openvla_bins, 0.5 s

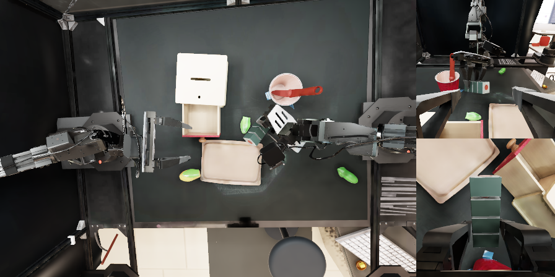R 163 -39 782, -45 -9 89, -64 -65 -40, 36. L -53 10 671, 100 3 6, -3 100 7, 67. Camera 901, -10 12 -99

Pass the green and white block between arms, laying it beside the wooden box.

101 136 106 102 66 152 0 139 123 124 130 148 128 252
